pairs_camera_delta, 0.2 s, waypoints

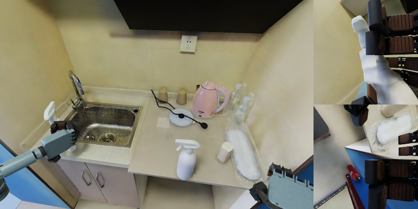R 377 291 503, 10 73 68, -86 41 -31, 85, tips -76 -61 117, -97 -158 118, -74 -171 114, -14 -81 61, 5 -92 52. L -453 120 700, -73 -49 48, 68 -58 45, 37, tips -71 78 104, -78 129 113, -52 133 110, -12 82 61, 8 92 53. Base. Camera 686, 0 -78 -63

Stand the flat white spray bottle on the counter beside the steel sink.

R: rotation rx=+0.1 ry=-0.1 rz=+0.0 grip=+1 thumb thumb_x=+0 thumb_y=+0 thumb_z=+0 index index_x=+0 index_y=+0 index_z=+0 ring ring_x=+0 ring_y=+0 ring_z=+0 little little_x=+0 little_y=+0 little_z=+0 | L: position x=-1 y=+4 z=+3 rotation rx=+0.0 ry=-0.2 rz=+0.1 grip=-18 index index_x=+0 index_y=+0 index_z=+0 middle middle_x=+0 middle_y=+1 middle_z=+0 ring ring_x=+0 ring_y=+0 ring_z=+0 little little_x=+0 little_y=+0 little_z=+0
